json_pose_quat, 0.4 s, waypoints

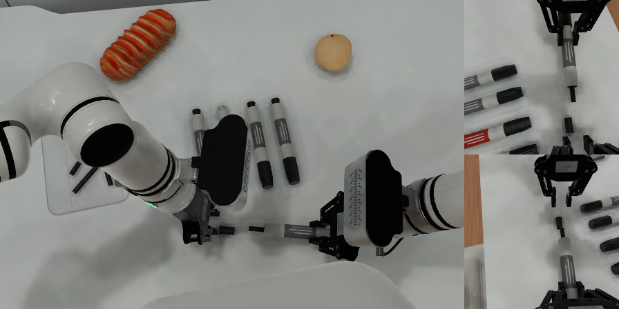R 251 -116 52, 10 49 -87, 98 -20 0, 18. L 283 31 52, -5 -27 -96, -98 21 0, 22. Camera 97 22 774, 36 -4 -93, -11 -99 0
{"right": {"position": [0.251, -0.116, 0.052], "rotation": [0.164, -0.749, -0.609, -0.201], "gripper": 0.018}, "left": {"position": [0.283, 0.031, 0.052], "rotation": [0.105, 0.623, -0.770, 0.087], "gripper": 0.022}}

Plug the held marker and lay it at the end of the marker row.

{"right": {"rotation": [0.164, -0.749, -0.609, -0.202], "gripper": 0.000}, "left": {"position": [0.280, 0.021, 0.015], "rotation": [0.103, 0.628, -0.767, 0.083]}}
